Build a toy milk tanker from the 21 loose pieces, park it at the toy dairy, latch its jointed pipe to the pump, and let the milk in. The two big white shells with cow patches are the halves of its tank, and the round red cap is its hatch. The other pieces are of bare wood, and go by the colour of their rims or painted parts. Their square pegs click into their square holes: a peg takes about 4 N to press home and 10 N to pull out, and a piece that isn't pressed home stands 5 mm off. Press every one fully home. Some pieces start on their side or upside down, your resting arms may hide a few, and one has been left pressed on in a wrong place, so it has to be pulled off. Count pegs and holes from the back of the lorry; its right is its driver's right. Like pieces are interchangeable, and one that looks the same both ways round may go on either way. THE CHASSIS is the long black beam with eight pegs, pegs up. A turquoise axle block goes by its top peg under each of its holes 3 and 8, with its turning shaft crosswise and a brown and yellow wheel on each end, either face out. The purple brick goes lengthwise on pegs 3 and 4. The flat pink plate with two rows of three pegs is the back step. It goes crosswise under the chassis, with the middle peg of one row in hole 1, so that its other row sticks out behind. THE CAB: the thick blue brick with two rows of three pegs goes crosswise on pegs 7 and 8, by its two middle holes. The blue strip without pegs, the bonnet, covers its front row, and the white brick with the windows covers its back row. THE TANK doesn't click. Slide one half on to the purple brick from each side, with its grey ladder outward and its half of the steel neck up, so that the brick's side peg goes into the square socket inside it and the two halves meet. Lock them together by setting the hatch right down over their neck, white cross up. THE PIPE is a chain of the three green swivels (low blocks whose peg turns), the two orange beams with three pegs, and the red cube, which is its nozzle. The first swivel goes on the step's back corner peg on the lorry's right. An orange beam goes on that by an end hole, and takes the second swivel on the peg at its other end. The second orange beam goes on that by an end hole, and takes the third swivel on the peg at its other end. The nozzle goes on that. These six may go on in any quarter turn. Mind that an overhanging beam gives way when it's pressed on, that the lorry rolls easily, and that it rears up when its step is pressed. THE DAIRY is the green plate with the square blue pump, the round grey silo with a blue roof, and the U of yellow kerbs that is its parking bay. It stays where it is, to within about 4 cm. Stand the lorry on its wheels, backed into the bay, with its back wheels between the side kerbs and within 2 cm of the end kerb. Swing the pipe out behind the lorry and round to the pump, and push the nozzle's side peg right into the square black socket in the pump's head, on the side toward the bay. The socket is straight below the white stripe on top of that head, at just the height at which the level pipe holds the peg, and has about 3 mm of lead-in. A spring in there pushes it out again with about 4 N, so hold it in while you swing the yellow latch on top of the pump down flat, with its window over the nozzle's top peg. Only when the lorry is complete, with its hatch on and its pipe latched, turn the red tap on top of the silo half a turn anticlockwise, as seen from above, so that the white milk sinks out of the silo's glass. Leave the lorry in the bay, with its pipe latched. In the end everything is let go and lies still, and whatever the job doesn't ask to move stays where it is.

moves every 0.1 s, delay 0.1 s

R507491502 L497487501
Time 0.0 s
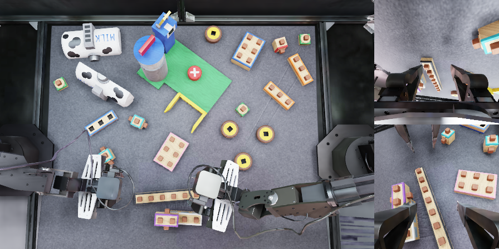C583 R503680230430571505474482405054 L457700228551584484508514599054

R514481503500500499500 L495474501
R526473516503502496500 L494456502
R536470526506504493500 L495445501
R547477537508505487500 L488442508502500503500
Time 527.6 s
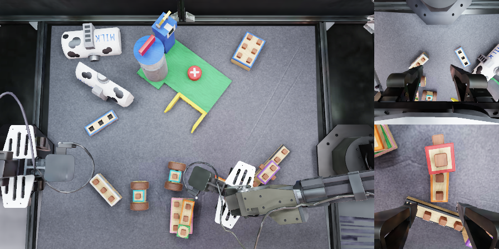C583 R529697228498600501462500407053 L423663246503600500499501600053

R504507504 L500507500500500504500
R504507503 L500507500500500504500
R505507503 L501506500500500503500
R505508503 L501507500500500503500
R504506503 L501506500500500503500
R504507503 L500507500500500504500
R504507503 L500507500500500504500
R504507504 L500507500500500503500
R504507504 L501507499500500504500
R504507502 L501506499500500503500
R506514503 L500507500500500503500
R506518505 L500507500500500503500
R507523505 L501506500500500503500
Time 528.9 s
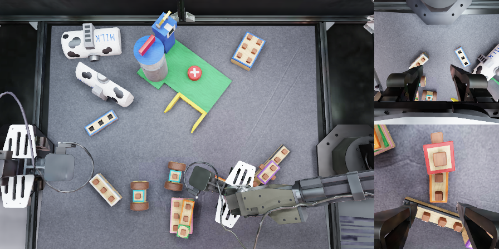C583 R530699228499600501462501407053 L423663246503600499499501600053

R506522506 L501507499500500504500
R505516504 L501507499500500503500
R504514505 L501506500500500503500
R503514504 L501507500500500504500
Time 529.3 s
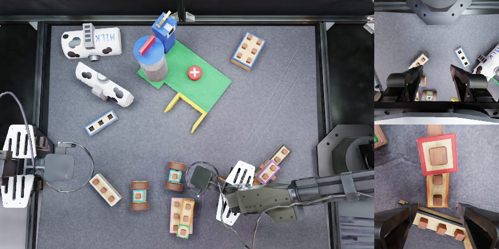C583 R530704228499600501463501407053 L423663246503600499499501600053

R503515504 L501507500500500504500
R503513504 L500506500500501503500
R503511504 L501506499500500503500
R503512504 L501506499500500503500
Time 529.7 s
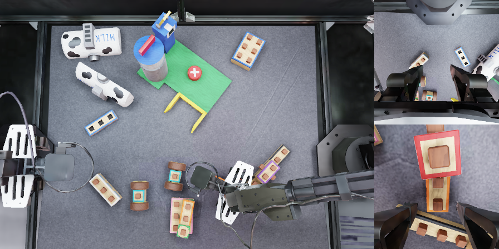C583 R530707228499600501463501407053 L423663246503600499499501600053

R504513505 L501507500500500504500
R502512504 L501507500500500504500
R502509505 L500507500500500503500
R504506504 L501506500501500503500
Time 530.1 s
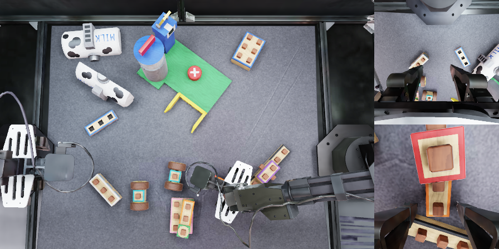C583 R530710228499600501463501407053 L423663246503600499499501600053

R504504504 L501506499500500503500
R503504504 L501507499500500504500
R503504505 L501506499500500503500
R504505505 L500507500500500504500
R503504504 L501506500500500503500
R503504505 L501506499500500503500
R502504504 L501507499500500504500
R503504505 L501507499500500504500
R504504504 L501506499500500503500
R504505505 L501506500500500503500
R503504504 L500507500500500504500
R503504505 L501506500500500503500
R503504504 L501506500501500503500
R503504505 L501506499500500503500
R503504504 L501507499500500504500
R504505504 L500507499500500504500
R503504505 L501507499500500504500
R503504504500501499460 L501506499500500503500
R503504504500501499460 L501506499500500503500
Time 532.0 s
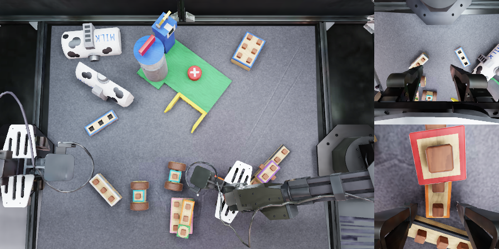C583 R530710228499600501463501407039 L423663246503600499499501600053

R503504504500501499460 L501506500500500503500
R504505503500500499469 L501506500500500503500
R504504504500501499469 L501506499500500503500
R504504504501501499469 L501506499500500503500
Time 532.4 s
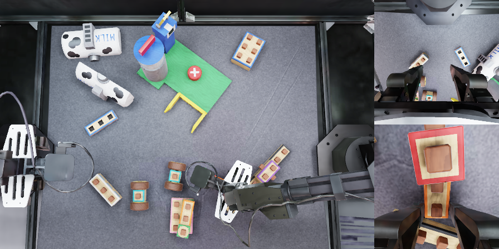C583 R530710228499600501462500407031 L423663246503600499499501600053

R503504504 L501506499500500503500
R504504504 L500507499500500504500
R504504503 L501507500501500504500
R504504504 L500507500500500504500
R503504504 L501506499500500503500
R504504504 L500506499500500503500
R503504504 L501506499500500503500
R504504504 L500507500500500504500
R503504503 L501507499500500503500
R503504504 L501506499500500503500
R503504504 L501506499500500503500
R503504504 L501507500500500504500
R503504503 L501506500500500503500
R503492504 L501506499500500503500
R503480503 L501506499500500503500
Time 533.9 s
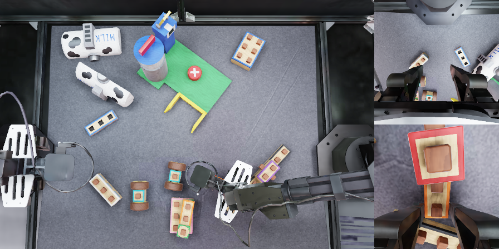C583 R530710228499600501462501408031 L423663246503600499499501600053

R501462502 L500507500500500504500
R497448501 L501507500500500504500
R481446490500511502490 L501507500500500504500
R470449479500521502490 L501506499500500503500
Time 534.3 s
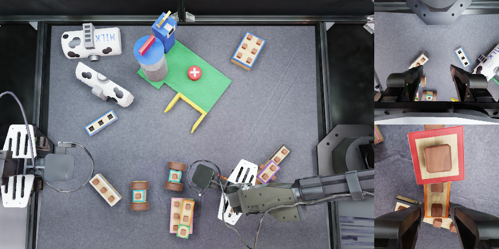C583 R530696229501600502457503410031 L423663246503600499499501600053

R456460465500532502490 L501506500501500503500
R449471457500539501490 L501507499500500504500
R445479452500543501490 L500507499500500504500
R446480450500543501490 L501506499500500503500
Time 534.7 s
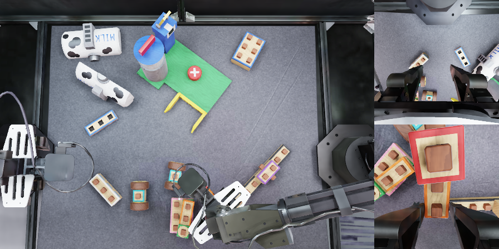C583 R514685216501600502419502441031 L423663246503600499499501600053

R454490456500537502490 L501506499500500503500
R462500463500531502490 L501506500500500503500
R477511477500518501490 L501507499500500503500
R488516489500508501490 L501506499500500503500
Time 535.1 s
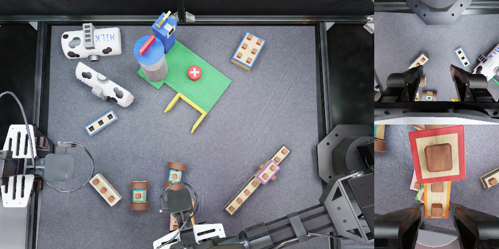C583 R501686203502600502403502478031 L423663246503600499499501600053

R494510496 L501506499500500503500
R496501498 L501507500501500504500
R498499499 L500507500500500503500
R499498499 L501506499500500503500
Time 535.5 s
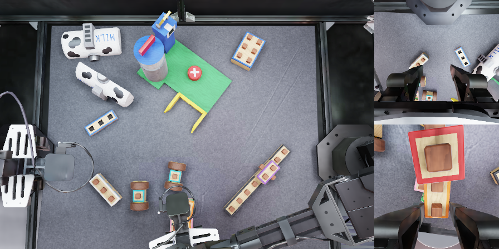C583 R500689202501600501402502480031 L423663246503600499499501600053

R500498500 L501506499500500503500
R500498500 L501507499500500504500
R500497499 L501506499500500503500
R499498500 L500507499500500504500
R500498499 L500506500500500503500
R500497498 L501506500500500503500
R499497500 L501507499500500504500
R499496499 L501506499500500503500
R500498499 L501507500500500504500
R499497499 L501506500500500503500
R499497499 L500506499500500504500
R500497499 L500506499500500503500
R498497498 L500506499500500503500
R496498497 L501506499500500503500
R494497497 L502506500500500503500
R495497496 L501507499500500504500
R496496497 L501507500500500504500
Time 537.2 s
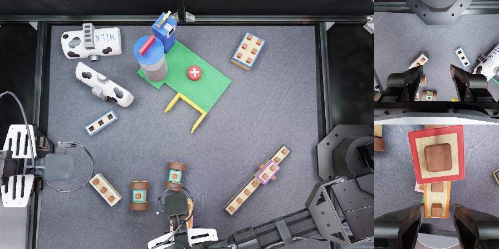C583 R499690201502600502402502480031 L423663246503600499499501600053

R497496498 L500507499500500503500
R498495498 L501506500501500503500
R497494498 L501507500500500504500
R498493498 L501506499500500503500
R499494498 L501506499500500503500
R498495498 L500506499500500503500
R499495498 L501507499500500504500
R499495498 L501506499500500503500
R498495497 L500507500500500503500
R499495498 L501506499500500503500
R498494499 L501506499500500503500
R498494498 L501506499500500503500
R498495498 L501507500500500504500
R498494498 L501507500500500504500
R499495497 L501507499500500504500
R499495498 L501506499500500503500
R498496498 L501506499500500503500
R496496497 L501506499500500503500
R498496496 L501507500500500504500
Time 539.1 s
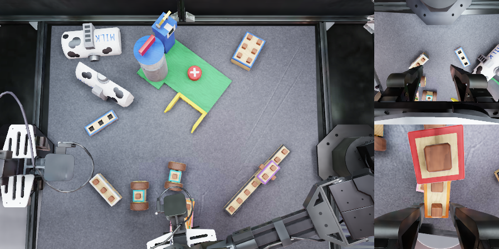C583 R498690201502600502402502480031 L423663246503600499499501600053

R497495496 L501507500500500504500
R497495497 L501506499500500503500
R497495497 L501506499500500503500
R498494497 L500506500500500503500
R497494498 L501506500501500503500
R498495498 L501507499500500504500
R498495499 L501507499500500504500
R499496499 L501506499500500503500
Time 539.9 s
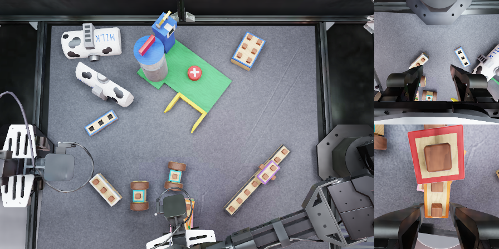C583 R498690201501600502402502480031 L423663246503600499499501600053

R498495499 L501506499500500503500
R499494498 L501506499500500503500
R499495499 L501506499500500503500
R499496499 L501507499500500503500
R499495499 L501507499500500504500
R499496499 L501506499500500504500
R499496498 L501506499500500503500
R500496498 L500507499500500503500
R501498499 L501506499500500503500
R500498500 L501507500500500504500
R502501500 L502506499500500503500
R502501500 L501507499500500503500
R504502501 L501506499500500503500
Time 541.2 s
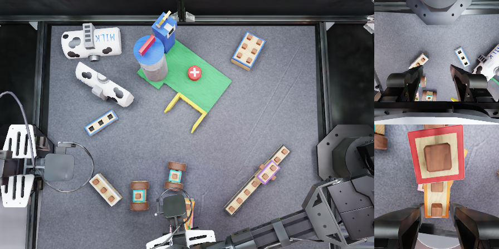C583 R498691201501600501402501480031 L423663246503600499499501600053

R504500500 L501506499500500503500
R503498502 L501507499500500504500
R502498502 L500508499500500504500
R502498501 L501506499500500503500
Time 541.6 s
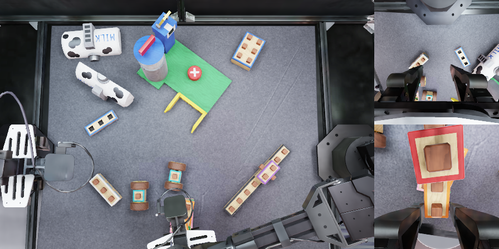C583 R498692200500600501402501480031 L423663246503600499499501600053

R502498503 L501506499500500503500
R502498502 L500507499500500504500
R502498502 L501507499500500504500
R501496503 L501507499500500504500
R502498502 L501506499500500503500
R502498502 L501506499500500503500
R502498502 L500506499500500503500
R502498502 L501506499500500503500
R503498502 L501507499500500504500
R502498503 L500507499500500504500
R502498503 L501507499500500504500
R502497502 L501506499500500503500
R502497502 L501506499500500503500
R502498502 L501506500500500503500
R501498503 L501506499500500504500
R502498502 L501507499500500504500
R502497501 L501507499500500504500
R502498503 L501506500500500503500
R502498503 L501506500501500503500
R502498503 L501506499500500503500
R501496503 L500506499500500503500
R502498502 L501507499500500504500
R502497502 L501507500500500504500
R503497504 L502506499500500503500
R503498503 L500506499500500503500
R504499503 L501506499500500503500
R503497503 L501507499500500503500
R503498504 L501507499500500504500
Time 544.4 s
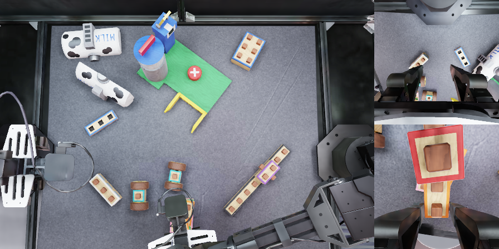C583 R498692200500600501402501480031 L423663246503600499499501600053

R503498503 L501507500500500504500
R502498503 L501506500500500503500
R502497502 L501506499
R503498502 L501506499500500503500
R502498503 L501506500500500503500
R502498503 L501507499500500504500
R502498503 L501506499500500503500
R502498503 L501506500501500503500
R502498502 L501506500500500503500
R502500503 L501507499500500504500
R502499503 L501507499500500504500
R501497503 L501506499500500503500
R501493502 L501506499500500503500
R500489502 L501506500500500503500
R499485500 L501506499500500503500
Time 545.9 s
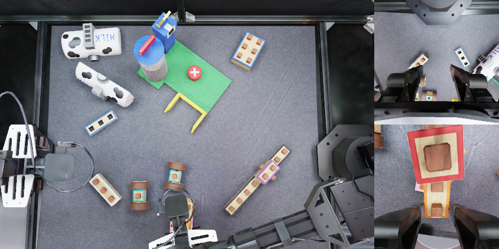C583 R499691201501600502402502480031 L423663246503600499499501600053

R498482500 L501506499500500503500
R497483499 L501507499500500504500
R497483498 L501507500500500504500
R497489498 L501506500500500503500
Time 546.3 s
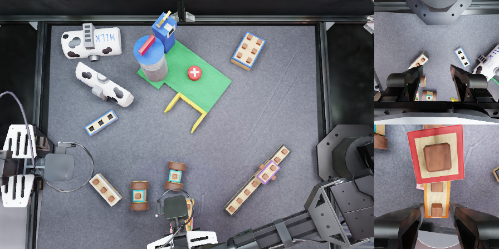C583 R498687200501600502402502480031 L423663246503600499499501600053

R498496499 L501506499500500503500
R499500499 L501506499500500503500
R500503499 L501506499500500503500
R501503498 L501507500500500504500
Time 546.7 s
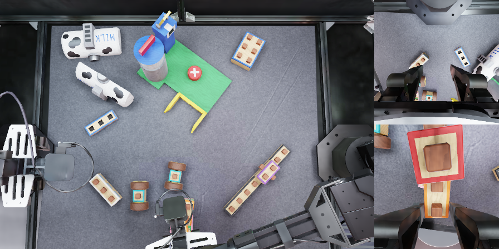C583 R498687200500600501402501480031 L423663246503600499499501600053

R502501500 L501507500500500504500
R503503500 L501506499500500503500
R503501501 L500506500500500503500
R503501501 L500506500501500503500
R502502500 L501506499500500503500
R502501500 L501507499500500504500
R502501500 L501507499500500503500
R503502499 L501506499500500503500
R502500500 L501506499500500503500
R502501500 L501506499500500503500
R502501500 L501507500500500503500
R502502500 L501506500500500503500
R502502500 L501507499500500504500
R502501500 L500507499500500504500
R503501500 L500507500500500504500
R502502499 L501506500500500503500
R502501500 L500507499500500503500
R502501501 L501506499500500503500
L501507499500500504500
L501506499500500503500
R501501501 L501506499500500503500
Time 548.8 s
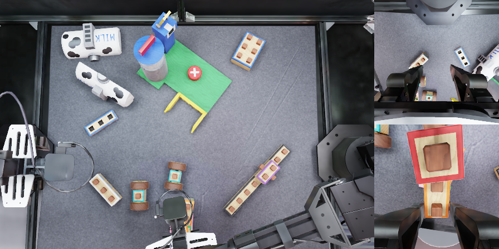C583 R498687200500600501402501480031 L423663246503600499499501600053

L501507500500500504500
L501507499500500504500
L500507500500500503500
L500506500500500503500
L500507500500500503500
L501506499500500503500
L501506500501500503500
L501507500500500504500
L501507499500500504500
L501506499500500503500
L501506499500500503500
L501507500500500504500
L501506499500500503500
L501506499500500503500
L501507499500500503500
L501506499500500503500
L500507500500500504500
L501507499500500504500
R502502501501499500490 L501507499500500504500
R504506501501498500490 L501506499500500503500
R504505502 L501506499500501503500
R503504500500498501490 L501507500501500504500
L501507500500500504500
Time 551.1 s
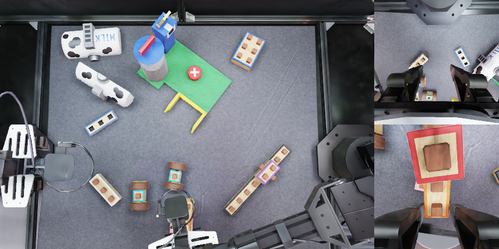C583 R499691201502600503402502479031 L423663246503600499499501600053

R499496500 L501506499500500503500
R498494500 L501506499500500503500
R499494499 L500507500500500503500
R499495499 L501506499500500503500
R499495499 L501506499500500503500
R499494500 L501506499500500503500
R498493499 L501506499500500503500
R499494498 L501507500500500504500
R499493499 L501507499500500504500
R499495500 L500507499500500503500
R499493500 L501506499500500503500
R499494499 L501507499500500504500
R498494500 L502506500500500503500
R499494500 L501506499500500503500
R499494499 L501506499500500503500
R498494499 L501506500501500503500
R499494499 L501506499500500503500
R499494499 L501507499500500504500
R499493499 L501507499500500503500
R498493499 L501506499500500503500
R497493500 L501506499500500503500
R497495499 L501507499500500504500
R497496499 L500508500500500504500
R496495499 L501506499500500503500
R496496498 L501506500501500503500
R496496498 L501507500501500504500
R496496500 L501507499500500503500
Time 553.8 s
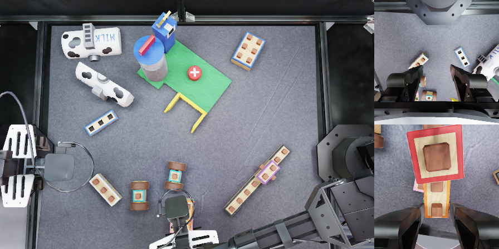C583 R499691201501600503403502478031 L423663246503600499499501600053

R496496499 L500506500500500503500
R496497499 L501506499500500503500
R497497498 L501507499500500504500
R497497499 L501507499500500504500
R496497500 L501507499500500504500
R496497499 L501506499500500503500
R497497500 L501506499500500503500
R496497500 L500506500500501503500
R496497500 L501507499500500503500
R497498500 L501507500500500504500
R497497499 L501506499500500503500
R496497499 L500507499500500504500
R497498499 L501507500500500504500
R497500500 L501507500500500504500
R497501501 L501506499500500503500
R498502501 L500506499500500503500
R500503500 L501507499500500504500
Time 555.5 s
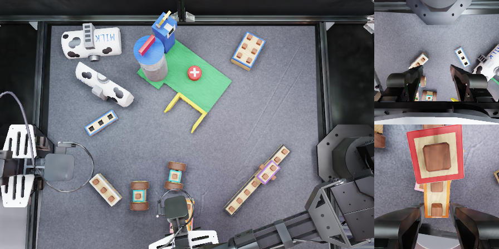C583 R499691200501600503403501478031 L423663246503600499499501600053

R501503500 L501506500500500504500
R500502502 L500506500500500503500
L500506500500500503500
L501506500501500503500
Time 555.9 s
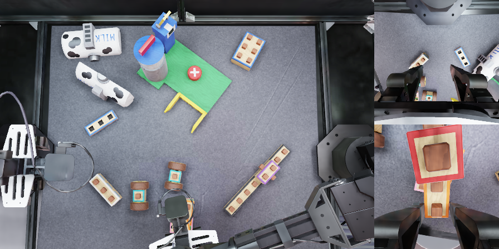C583 R499692200501600503403501478031 L423663246503600499499501600053

R500501502 L501506500501500504500
L501507499500500504500
L501506499500500503500
L500506499500500503500
L501506499500500503500
L501507499500500503500
L501507499500500504500
R499499502 L501506499500500503500
L501506499500500503500
L501507499500500504500
L501507499500500504500
L500507499500500503500
L501506499500500503500
L501507499500500504500
L501507499500500504500
L501506499500500503500
L500506500500500503500
L501506499500500503500
R500501500 L501507499500500504500
R500502500 L501506499500500503500
R500503499 L501506499500500503500
R499502499 L501507500500500504500
R499503500 L501507499500500504500
R500504501 L501506500500500503500
R500504500 L501506499500500503500
R500504500 L500506499500500503500
R499502501 L501507499500500503500
